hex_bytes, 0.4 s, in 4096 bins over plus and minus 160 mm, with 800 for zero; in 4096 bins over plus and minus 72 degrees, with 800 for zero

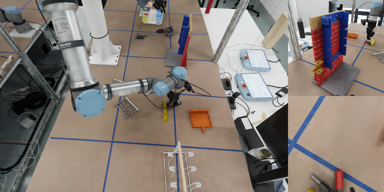R 207 917 582, 4 100 -1, 47 -3 -88, 31. L 175 696 1399, 36 50 -78, -91 0 -42, 21. Camera 972, 1 82 58, 100 -1 0

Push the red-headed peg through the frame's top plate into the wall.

88A7F39028047E37FDA3A8007FE8018037FE7FDC3F
